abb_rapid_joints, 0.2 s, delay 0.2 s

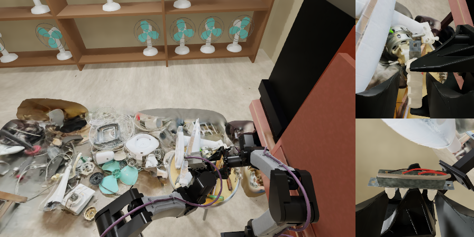R joints -4 90 50 -36 -63 50, 268 -84 737, 17 88 -44, -62 -25 -74, 64. L joints -61 88 38 30 -43 -40, 280 -79 727, 93 -28 -25, -15 -89 42, 37. Camera -100 59 1482, 67 -3 -74, -6 -100 -2
T_ROB_R: MoveAbsJ [-3.9,90.4,50.3,-35.6,-62.9,50.2], vmax, fine, tool0;
T_ROB_R: g_MoveTo 63.9;
T_ROB_L: MoveAbsJ [-61.4,88.1,37.6,30.2,-42.9,-40.3], vmax, fine, tool0;
T_ROB_L: g_MoveTo 37.1;

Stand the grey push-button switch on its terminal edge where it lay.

T_ROB_R: g_MoveTo 23.4;
T_ROB_L: MoveAbsJ [-61.5,88.0,38.1,30.2,-43.0,-40.4], vmax, fine, tool0;
T_ROB_L: g_MoveTo 31.6;
